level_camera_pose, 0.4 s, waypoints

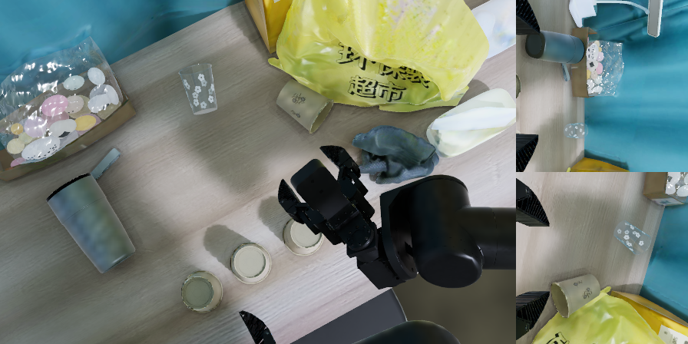R 78 978 169, -30 75 59, 76 -19 62, 76. L -79 921 -69, -45 25 86, 89 0 46, 105. Camera 1099, 0 99 17, 100 0 0
R519744292470575559576481562076 L480730233455525586589500546105

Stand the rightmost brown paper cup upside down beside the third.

R517746316495594534562476575077
